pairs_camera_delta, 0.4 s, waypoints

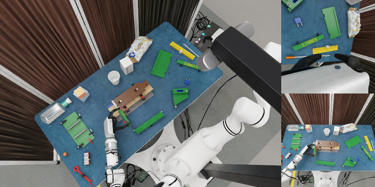R 365 -271 1074, -49 14 86, -67 -69 -27, 29, tips -10 74 129, -8 126 135, -15 88 81, -33 87 76, -52 92 73. L -102 132 1097, 78 -51 38, -61 -75 25, 94, tips -8 44 138, -9 154 146, 6 89 89, 23 90 84, 42 97 82. Camera 1201, 0 -33 -94

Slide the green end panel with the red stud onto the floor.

R: position x=+0 y=+0 z=+0 rotation rx=+0.0 ry=-0.1 rz=-0.1 grip=+4 thumb thumb_x=+0 thumb_y=+1 thumb_z=+0 index index_x=+0 index_y=+0 index_z=+0 | L: position x=+1 y=-2 z=+2 rotation rx=+0.3 ry=+0.4 rz=+0.0 grip=-46 thumb thumb_x=+0 thumb_y=-1 thumb_z=+0 index index_x=+0 index_y=+0 index_z=+0 middle middle_x=+0 middle_y=+0 middle_z=+0
